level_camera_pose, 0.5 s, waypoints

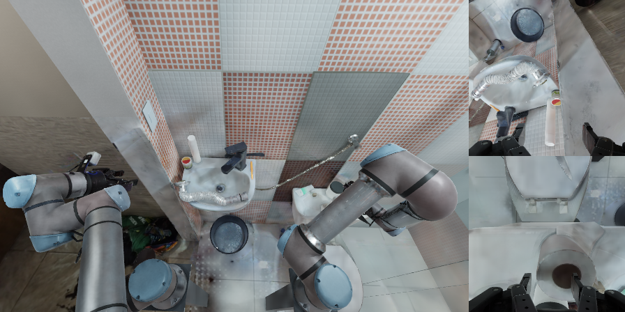R 698 1109 540, 0 97 23, -100 -1 6, 54. L -410 635 411, 37 71 60, -85 0 53, 75. Camera 940, 0 78 63, 100 0 0
R674777385500597523400499506054 L398659353537571560415500553075

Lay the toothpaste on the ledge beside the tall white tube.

R642776394507583555414476546054
